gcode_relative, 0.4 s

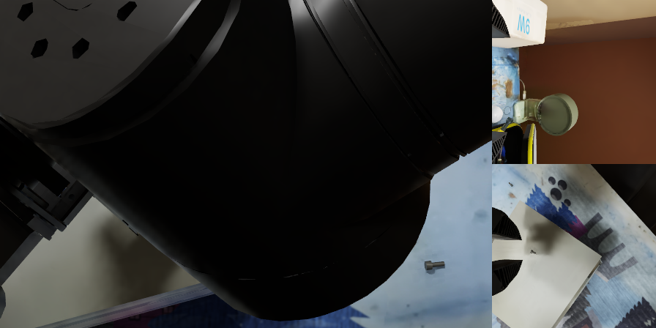R 283 50 135, 0 0 -100, 70 71 0, 23. L 471 223 213, 95 -16 -28, -17 -99 0, 94. Camera 152 -18 854, 18 3 -98, -8 -100 -4

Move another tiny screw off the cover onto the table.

T1 G91 G1 X-5.4 Y8.9 Z2.6 A0.5 B0.0 C-0.5 S23.7
